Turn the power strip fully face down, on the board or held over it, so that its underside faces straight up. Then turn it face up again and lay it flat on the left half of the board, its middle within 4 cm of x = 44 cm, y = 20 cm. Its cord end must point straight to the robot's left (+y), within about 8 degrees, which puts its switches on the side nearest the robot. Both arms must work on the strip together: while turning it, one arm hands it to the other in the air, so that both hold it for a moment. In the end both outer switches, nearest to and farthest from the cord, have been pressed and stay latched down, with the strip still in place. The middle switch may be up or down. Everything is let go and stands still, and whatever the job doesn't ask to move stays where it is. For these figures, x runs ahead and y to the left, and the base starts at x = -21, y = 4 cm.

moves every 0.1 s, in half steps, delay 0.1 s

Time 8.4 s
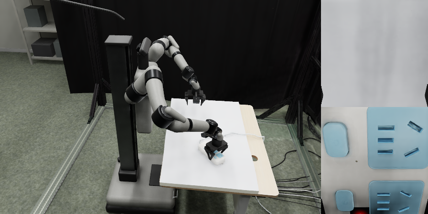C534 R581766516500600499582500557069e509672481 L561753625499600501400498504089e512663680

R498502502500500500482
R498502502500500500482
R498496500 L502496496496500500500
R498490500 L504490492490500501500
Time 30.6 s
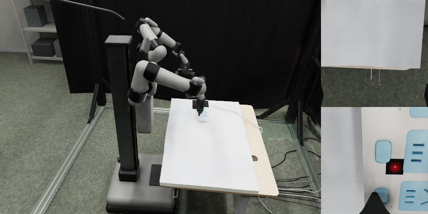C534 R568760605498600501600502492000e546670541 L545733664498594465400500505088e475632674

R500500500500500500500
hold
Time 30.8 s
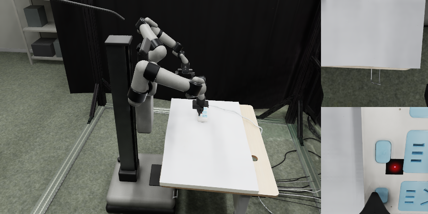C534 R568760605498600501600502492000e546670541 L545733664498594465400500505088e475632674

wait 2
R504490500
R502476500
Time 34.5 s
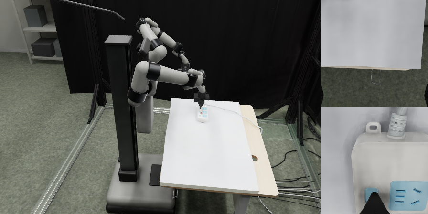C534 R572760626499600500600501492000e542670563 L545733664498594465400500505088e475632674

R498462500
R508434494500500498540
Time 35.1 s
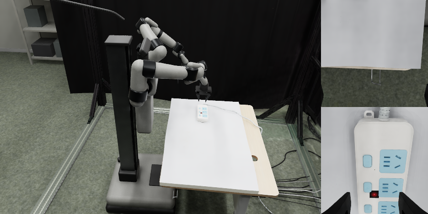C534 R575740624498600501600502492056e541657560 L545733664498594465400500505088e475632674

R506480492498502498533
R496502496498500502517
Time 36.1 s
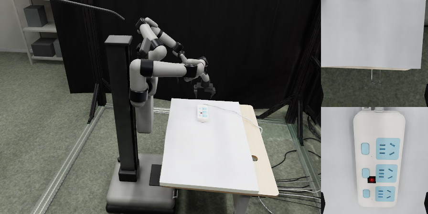C534 R575738623498600501600502492089e541654559 L545733664498594465400500505088e475632674

hold
hold
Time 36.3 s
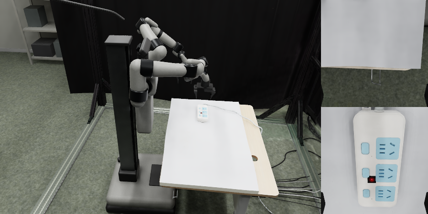C534 R575738623498600501600502492089e541654559 L545733664498594465400500505088e475632674

hold
hold
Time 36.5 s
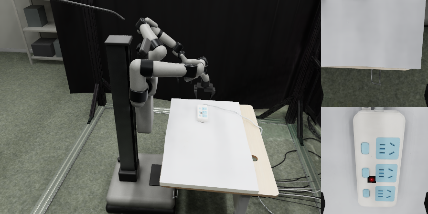C534 R575738623498600501600502492089e541654559 L545733664498594465400500505088e475632674

hold
hold
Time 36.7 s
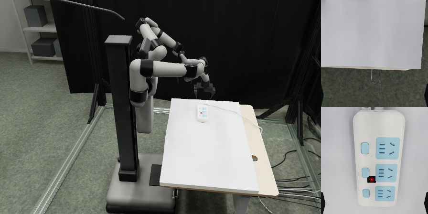C534 R575738623498600501600502492089e541654559 L545733664498594465400500505088e475632674

done
